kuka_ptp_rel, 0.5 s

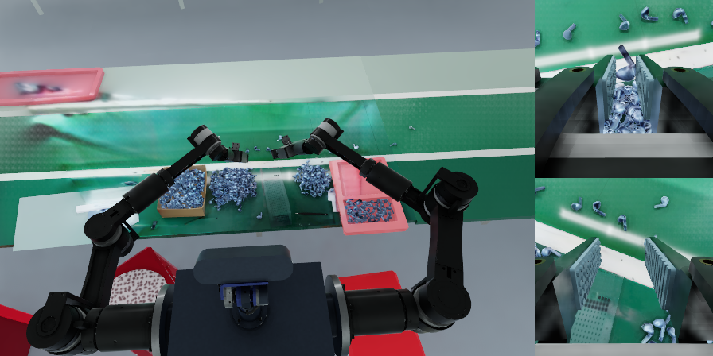R joints 0 68 -65 73 54 27, 682 -120 126, 59 23 -77, 37 -93 0, 37. L joints -1 92 -45 110 -62 139, 671 45 103, 56 -13 -82, -20 -98 2, 17. Camera -136 -35 1152, 56 -2 -83, -6 -100 -1

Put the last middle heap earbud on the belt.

R: GRIP(39.4)
L: PTP_REL {A1 10.16, A2 7.20, A3 20.26, A4 4.06, A5 19.26, A6 11.93}
L: GRIP(12.6)
